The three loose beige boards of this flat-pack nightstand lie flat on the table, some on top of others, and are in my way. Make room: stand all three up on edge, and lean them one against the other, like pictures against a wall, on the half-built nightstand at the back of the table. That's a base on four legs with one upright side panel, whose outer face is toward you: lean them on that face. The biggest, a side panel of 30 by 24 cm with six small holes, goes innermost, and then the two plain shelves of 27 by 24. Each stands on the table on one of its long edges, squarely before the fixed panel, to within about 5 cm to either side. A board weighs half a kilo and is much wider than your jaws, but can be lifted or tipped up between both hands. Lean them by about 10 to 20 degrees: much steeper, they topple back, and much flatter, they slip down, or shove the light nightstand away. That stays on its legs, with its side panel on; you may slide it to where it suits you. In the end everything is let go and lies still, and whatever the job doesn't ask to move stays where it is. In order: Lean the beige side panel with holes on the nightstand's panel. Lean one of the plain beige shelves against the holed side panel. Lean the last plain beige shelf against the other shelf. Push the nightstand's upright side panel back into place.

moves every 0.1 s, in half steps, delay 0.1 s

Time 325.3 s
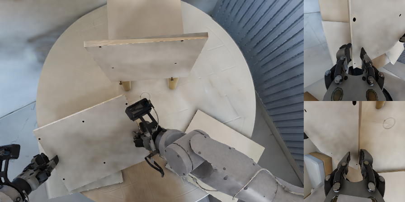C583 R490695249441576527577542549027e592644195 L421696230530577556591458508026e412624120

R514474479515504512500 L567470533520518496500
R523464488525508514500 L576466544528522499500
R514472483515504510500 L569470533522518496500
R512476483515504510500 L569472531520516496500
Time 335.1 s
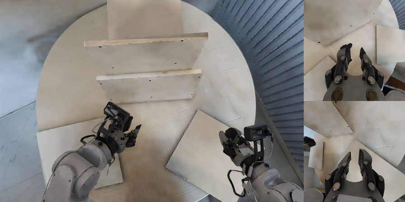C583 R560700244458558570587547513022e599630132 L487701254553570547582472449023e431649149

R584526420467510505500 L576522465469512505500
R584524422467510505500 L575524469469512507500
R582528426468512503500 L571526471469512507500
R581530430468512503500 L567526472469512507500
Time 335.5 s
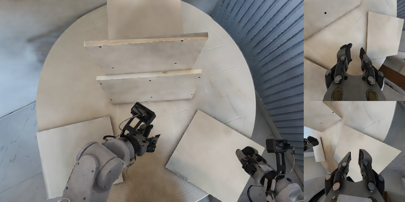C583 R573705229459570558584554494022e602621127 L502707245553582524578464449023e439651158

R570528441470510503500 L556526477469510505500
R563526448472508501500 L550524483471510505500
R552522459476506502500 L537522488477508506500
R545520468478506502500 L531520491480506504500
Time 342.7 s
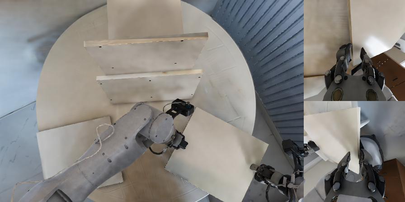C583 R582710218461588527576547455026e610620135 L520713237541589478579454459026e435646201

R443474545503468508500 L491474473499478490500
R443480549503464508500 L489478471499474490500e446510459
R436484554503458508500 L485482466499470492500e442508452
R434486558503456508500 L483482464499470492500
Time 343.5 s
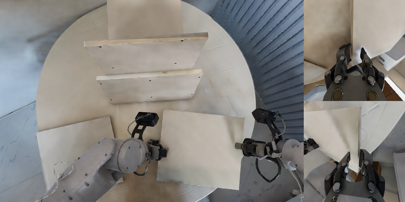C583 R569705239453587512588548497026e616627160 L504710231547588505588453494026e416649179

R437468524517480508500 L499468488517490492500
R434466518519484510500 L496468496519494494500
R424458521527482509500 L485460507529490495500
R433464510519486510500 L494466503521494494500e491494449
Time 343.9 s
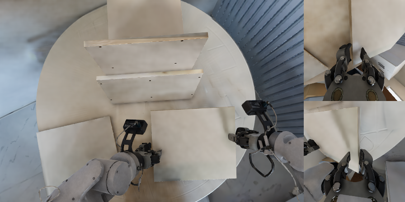C583 R561699247452585522587546515026e616628163 L497706232545586525589454495026e410647168

R433464504519490510500 L493466507523500494500e490492457
R425456509529492509500 L484456523533502495500
R417448510535492511500 L475452528539504496500
R419452504535494511500 L477454528539504496500
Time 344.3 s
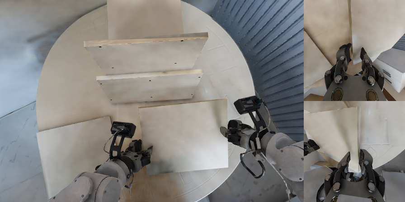C583 R553692252450578537587543526026e615629160 L490702237544580542590457488026e404643159

R421454502535492511500 L479458526537504496500
R421454502535492511500 L481458528539504496500
R423456505535492511500 L483460530539506496500
R423460503533492511500 L483462529536506498500
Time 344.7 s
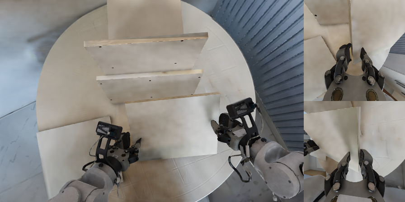C583 R545684258449564557586535537026e612631155 L481697245543566561590464476026e398638154

R424468501533492509500 L485468531538504498500
R425472503533492509500 L487474533538504498500e498492480
R425482503533490511500 L489484535536506498500
R429492505533490511500 L490488537537506496500
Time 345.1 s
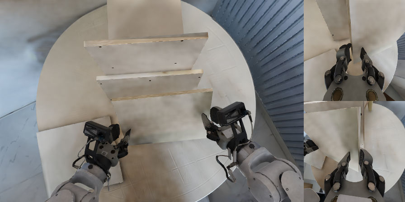C583 R537680263448546572585524546026e607635153 L473694254541549577591474468026e396636152

R433502508531490511500 L494494538537506496500
R439506508527492509500 L500498536535506495500
R448506501517492508500 L510494525525506494500
R454504500511492507500 L518490522517506496500
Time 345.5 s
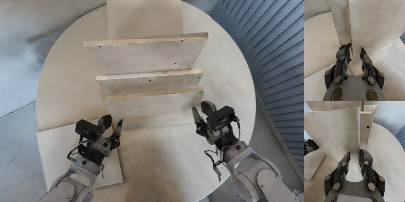C583 R531681268447529579585515551026e601640153 L467696262541532585591483463026e397637153

R458502502509492507500 L522486520515506495500
R460502502507492507500 L524486518513506493500
R462502498505490507500 L527486513511506493500
R462500494503490506500 L529484511509506495500
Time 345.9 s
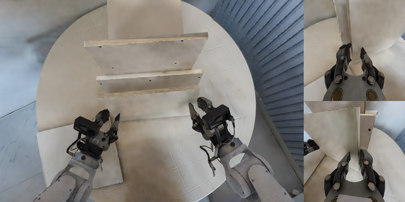C583 R530682271447524581585513552026e599643155 L466697266540527587592486462026e399639155

R463500492504492504500 L531484509509508495500
R461498492504492504500 L531484507509508493500
R461500492503492506500 L532484505509508493500
R463500492503492506500 L534482505509508493500
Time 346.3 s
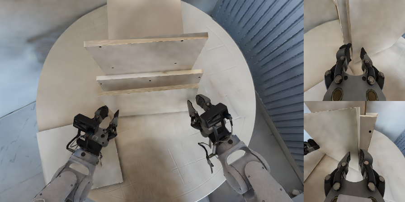C583 R529683273447521582585511552026e597644156 L465698269540524589592488462026e400640156

R463498488501492506500 L536482501505508494500
R465496485500490504500 L537480496503508494500
R464496482498490504500 L537480494503508492500
R464496480498490504500 L537478494505508492500
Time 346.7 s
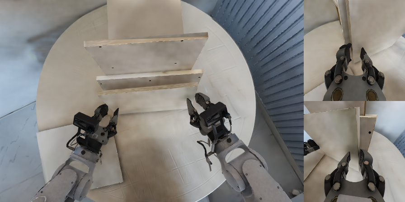C583 R528683274447520582585510552026e596645157 L464698270540524589592489462026e400641157

R464496480499490506500 L537478494505508492500
R466496481499492506500 L537478494505508492500
R466496481497492506500 L537480492503508494500
R466496481497490506500 L537480492503508494500
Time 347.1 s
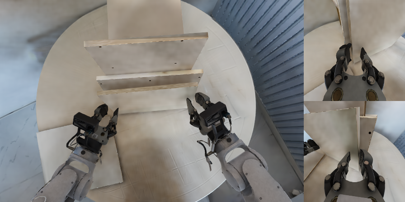C583 R528683274447520582585510552026e596645157 L464698270540523589592489462026e400641157

R466496481499490506500 L537478494503508492500
R466496481500490504500 L537478494505508492500
R466496481498492504500 L537478492505508492500
R466496481498492504500 L539478492503508492500
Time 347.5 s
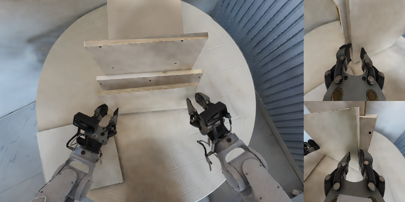C583 R528683274447520582584510553026e596645157 L464698270540523589592489462026e400641157

R466494481499492506500 L539478492503508492500
R466496481499490506500 L539480492503508492500
R466496481499490506500 L537480492503508492500
R466498481498490504500 L537480492503508492500
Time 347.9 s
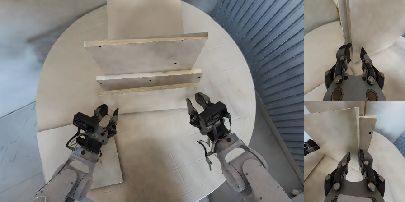C583 R528683274447519582584510552026e596645157 L464698270540523589592489462026e400641157

R466498481498492504500 L537480492505508492500
R465500485500490504500 L539482496505508494500
R467502489499490506500 L540486498503508494500
R467504491497490506500 L540490500503506492500
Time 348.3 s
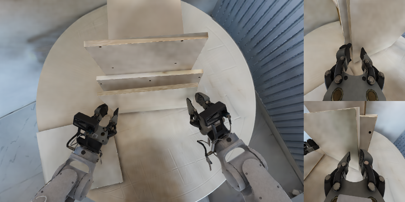C583 R529684275446520582584510553026e596645158 L465699271540523589592489462026e401641158

R465504491497490506500 L538490500503506492500
R463506490499490506500 L538490500503506492500
R465506491499490506500 L538488502505508492500
R465506491500490504500 L540490500505508494500
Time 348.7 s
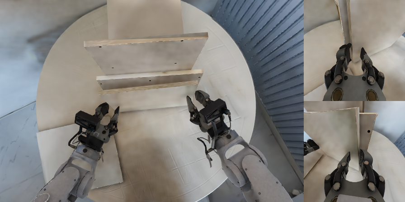C583 R529686277446520582584510553026e595646159 L465700272539522589592489463026e403642159

R463506488500490504500 L540494500503506494500
R461504486497490506500 L541494496501506494500
R500500500500500500500 L500500500500500500500
R500500500 L500500500
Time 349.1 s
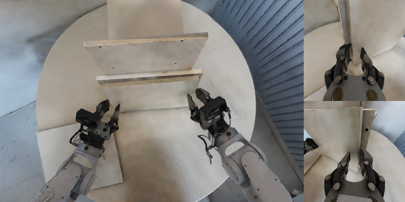C583 R530687278446520582584509553026e595647161 L465700274538521590592489463026e404643160

R496500498 L504498498
R494498499 L506498499
R492494499 L506498499
R492492499 L506498499
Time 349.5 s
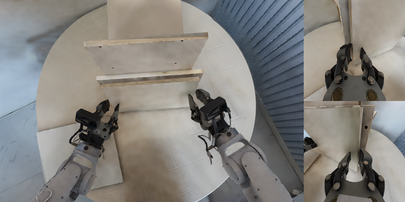C583 R530688278447521582584509553023e595646160 L465700274538522590592489463023e403643159

R492492499 L506498499
R502492496500498502514 L497498494500500498514
R513492493500498502506 L487496491500500498506
R508494479492498499500 L482498478482498496500
R499500468482500496500 L479498468466496495500
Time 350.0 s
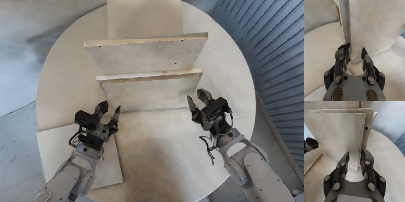C583 R531687276445522581584511554030e596645159 L464701271539526588592485464030e401641158

R485500464478498498500 L477494466461496492500
R479500468478498498500 L471496467459496492500
R475502469478498498500 L463496468458496494500
R467504467476496498500 L459498466460498494500
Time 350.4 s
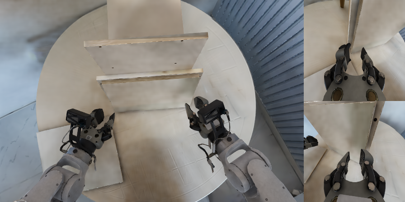C583 R527687270445536575583518552030e597644157 L459701263539550577591470473030e394635154

R461508464476496498492 L453500463459496492492
R457506466478498498492 L447502463459496492492e471470489
R451508465478498498495 L443502462458496494495e473470491
R445508465478498500500 L439504462458496494500
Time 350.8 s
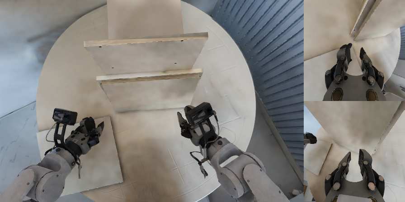C583 R519690262445551566583525550022e595645157 L450702254542569559589457486023e387629153

R443510466478498500500 L437506464458496494500
R441510466476498500500 L433508463458496494500
R439512466478496500500 L429510463458494494500
R437512468478496500500 L427510461458494494500
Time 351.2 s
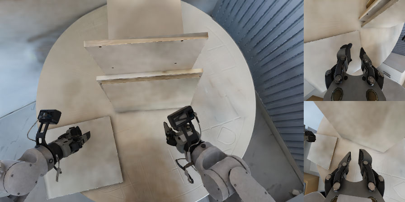C583 R508694254444562555582532547022e589649159 L439704244546581536586450503023e381623155

R437516466476498498500 L427512461456496494500
R435518468478498498500 L427512463458496496500
R425524463474496497500 L417514464474496497500
R420530458468496497500 L410518457488498499500e490476481
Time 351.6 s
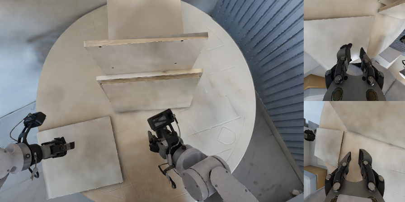C583 R495699246445573541582538542022e580653164 L425706235550586515584448518023e377618157

R412530457466496499500 L403528444492498501500e493474467
R410534457464498499500 L401530442
R419536464464496497500 L411530449
R429534469464496497500 L422532458
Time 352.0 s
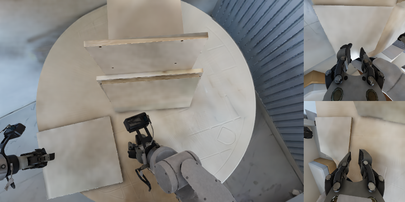C583 R478706237446582519582546533022e567656171 L407711225550586512584449519023e376613153

R448528479470498497500 L445528470
R459524484476498498500 L458522480
R473522491480498498500 L471518487
R480518494482498498500 L479518490
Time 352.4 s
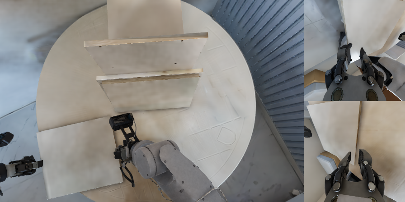C583 R470712233448585502583550526022e557657177 L398716220549586512584449520023e376613152

R488514497484500498500 L486516495
R492512499484500498500 L488514497
R496512500486500499500e497496532 L492512499
R498510502488500499500e501494532 L496512500
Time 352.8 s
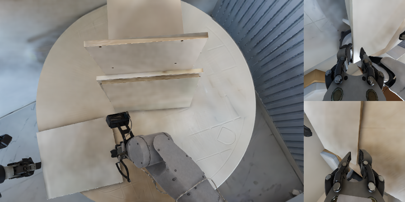C583 R467714232448585492583552521022e553656182 L396719218549586512584449520023e376614152

R504508504 L498508502
R504504502
R502502500
hold
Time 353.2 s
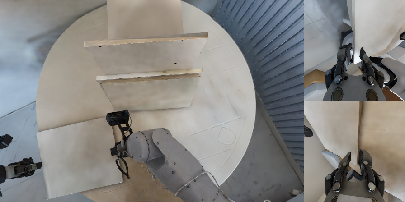C583 R468715232449585490583552520022e553656185 L396720219549586512584449520023e377615152

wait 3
R500506500 L500502502
R500510502 L502504502
R498512502 L502506502500498502500
R496512502 L502508502
R496512502500502500500 L504506500
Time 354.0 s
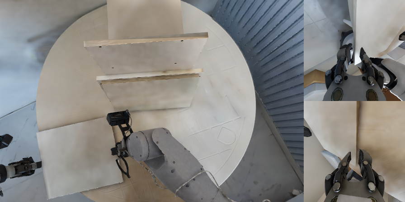C583 R468717232449586490583552520022e553656185 L396721219548587512584450521023e377615152

R498506502e505498511 L502504500
R496506500e505498513 L502508500
R498512502 L506510501
R496514500 L508512501
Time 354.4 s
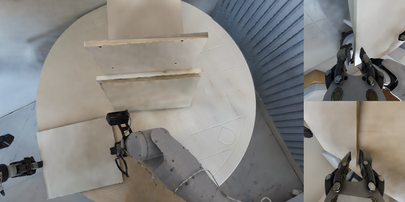C583 R467720233449586490584551519022e553655186 L397722219548587512584450521023e378616153

R496506500 L504508502
R494506499 L502508500
R496510500 L502510500
R496510500 L502512500
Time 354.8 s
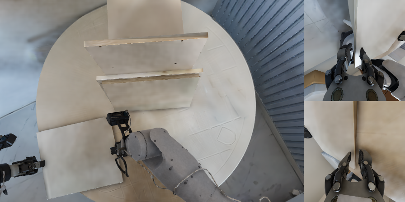C583 R467722233450586490584551519022e552655186 L397724219548587512584450521023e378618153

R496508500 L502510500
R500512498 L502508500
R500500500 L500500500
R500500500
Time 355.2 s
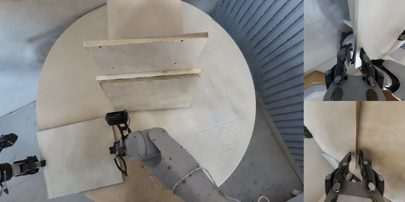C583 R466722233449585490583552519021e552655187 L397725220549587512584450520023e379619154

L500500500
hold
R496500500 L504496500
R492496497 L508494501
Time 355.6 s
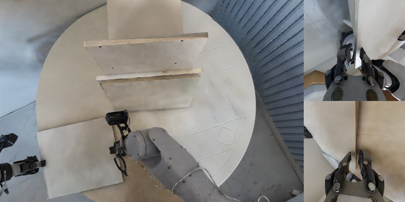C583 R466722233449586490584552519021e551655187 L398725220548587512584450521023e379618154

R486496497 L512496501
R482498496 L514498501
R482496498 L516498502
R482496498 L518498502
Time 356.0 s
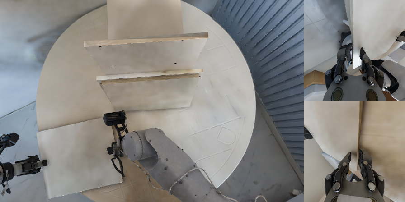C583 R464722233450586490584551518022e550655187 L399724220547587512585451521023e379618153

R478492496 L522494502
R475490494 L526492503
R473484489 L532488501503504494500
R471480487501498506500 L538482502503504494500
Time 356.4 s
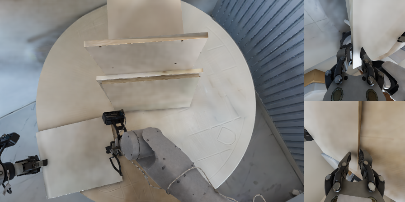C583 R463721233451587491585549518024e549655187 L399724220545588512586453522025e378617152

R476468480501496506500 L544472498503502492500
R479458472499496508500 L549464493503502492507
R483444466499496508507 L552454487503502492500
R488436461499496508500 L556446483503504490500
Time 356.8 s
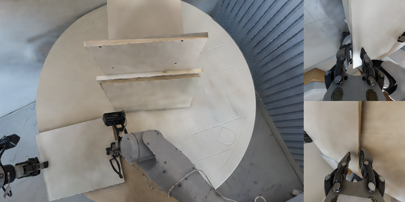C583 R465718232453588492586548517026e551655186 L402719218544589512586455523026e377614149

R486438460499494510500 L556448481503504490500
R486442462499494510500 L554452481503504490500
R479458470499494510500e516500502 L545466490503504488500
R472470477499494510500e505500507 L538480498501504488500e507504491
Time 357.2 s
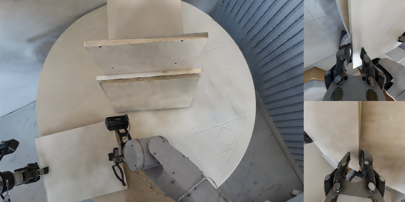C583 R468711228452587493586549517027e556656184 L405713215544589512586455522027e376609145

R472476481499492508500 L538486502501504490500e507510495
R470476483499494508500 L536488505503502490500
R468476481499494510500 L534488505503502490500
R468476481499494510500 L534488505503504490500
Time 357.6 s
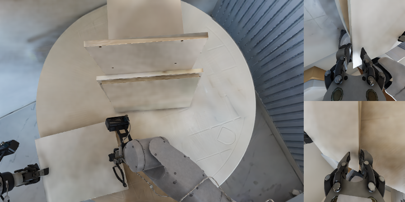C583 R468711228452588493586548517027e557656185 L405713214544589512586454523027e377609145

R468476481497494510500 L534488503503504490500
R468476479497494510500 L534488501503504490500
R468476479497494510500 L534488501503504490500
R468476481499494510500 L534488501503504490500
R468476481499494510500 L536488503503504490500
R496478476497496508500 L562490502503506490500
R527482470497500508500 L588494503503508490500
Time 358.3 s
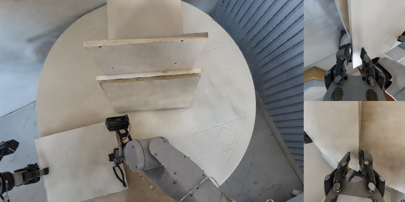C583 R470711228452588493586548517027e560656184 L406713215544589512586455522027e377610145

R546482478499504508500 L603490512505512488500
R547480489501504508500 L604486524507512489500
R542478498503504508500 L598484530507512489500
R540468502515502510500 L593472531517512490500
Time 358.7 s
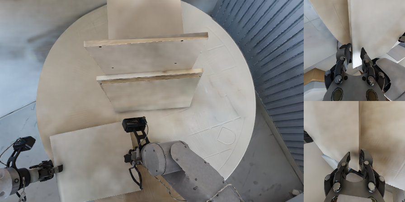C583 R484710229452588497587548513027e570656178 L420713219545589511587454516027e378613146

R538458504525502510500e566488462 L591460531527512493500
R522462496519500510500e551490469 L576464519523508492500e516512479
R522462496519498510500 L575464515523508492500e518512478
R528456505527500511500 L580458526531510495500
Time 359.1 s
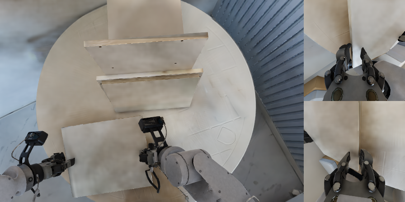C583 R494705232450586514586547518027e581653172 L430709225545586524588453504027e380616145

R514464497519500508500 L567464517521508494500
R515468495519498508500 L567468513521508494500
R521458508529498509500 L574460523531510495500
R531456513535500509500 L586454526535510493500
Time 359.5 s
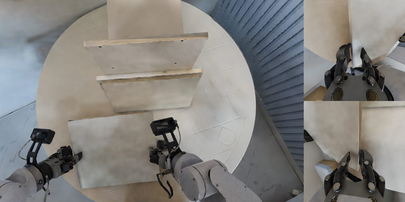C583 R502700236449580531586545524027e589650164 L438703233543581539589456491027e383617142

R529456513535500509500 L584456524535510495500
R527460513533498507500 L582458524533510495500
R525460516533496507500 L582456526533510493500
R520462518533496509500 L580456528535508493500e531530487
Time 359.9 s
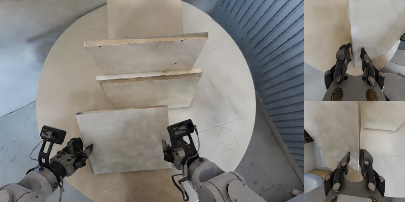C583 R512694243449568553586538533027e598643157 L448697241543570557590463478027e386621140

R518464518533496507500 L578458528535508493500e535532489
R518470520533496507500 L576464527535508493500
R514474521533494507500 L574470529535508495500
R514484523533492507500 L572480527535508495500
